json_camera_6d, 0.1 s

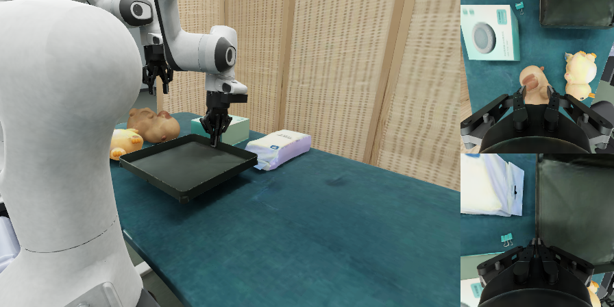R -49 -42 860, -9 95 28, -66 15 -74, 4. L -265 -234 994, 0 93 38, -65 29 -70, 48. Camera 364, 0 -92 -38
{"right": {"position": [-0.049, -0.042, 0.860], "rotation": [0.746, 0.257, -0.615, -0.660, 0.154, -0.736], "gripper": 0.004}, "left": {"position": [-0.265, -0.234, 0.994], "rotation": [0.761, 0.243, -0.602, -0.649, 0.289, -0.703], "gripper": 0.048}}

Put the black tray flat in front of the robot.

{"right": {"position": [-0.065, -0.028, 0.881], "rotation": [0.718, 0.262, -0.645, -0.689, 0.137, -0.712], "gripper": 0.000}, "left": {"position": [-0.264, -0.234, 0.994], "rotation": [0.760, 0.243, -0.602, -0.650, 0.291, -0.702], "gripper": 0.048}}
